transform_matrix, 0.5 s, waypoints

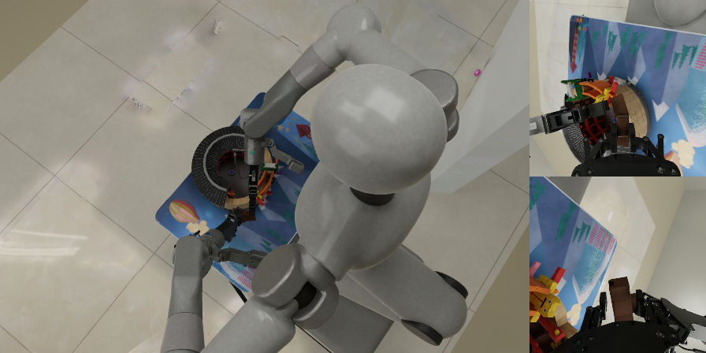R 235 73 189, -44 64 -63, -43 46 77, 40. L 236 134 198, 3 -65 -76, -25 73 -63, 14. Camera 14 285 1431, 19 -23 -95, -78 -63 0
right matrix: -0.784 -0.434 -0.444 0.235 -0.616 0.464 0.636 0.073 -0.070 0.772 -0.631 0.189; gripper: 0.040
left matrix: -0.967 -0.252 0.029 0.236 -0.210 0.732 -0.648 0.134 0.142 -0.633 -0.761 0.198; gripper: 0.014

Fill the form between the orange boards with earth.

right matrix: -0.946 0.193 -0.260 0.219 -0.162 0.414 0.896 0.017 0.280 0.890 -0.360 0.178
left matrix: -0.946 -0.322 0.041 0.237 -0.273 0.718 -0.640 0.128 0.177 -0.617 -0.767 0.213; gripper: 0.000
